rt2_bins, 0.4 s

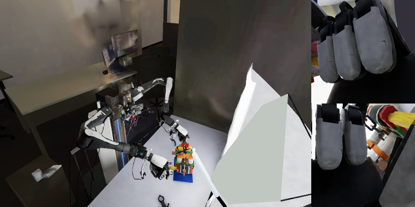R 447 -202 147, 23 26 -94, -95 -15 -28, 52, tips 32 112 77, 35 35 82, 22 77 10, 38 76 -3, 52 74 -17. L 400 134 93, 29 -80 -53, 90 42 -15, 30, tips 32 -97 75, 33 -40 76, 21 -71 12, 35 -70 -1, 51 -70 -13. Camera 782 -809 1092, -45 72 -53, 85 53 0

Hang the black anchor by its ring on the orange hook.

0 127 114 110 84 121 158 121 128 128 128 128 128 128 128 128 128 128 128 128 128 128 128 128 128 128 128 128 128 159 128 128 128 128 128 128 128 128 128 128 128 128 128 128 128
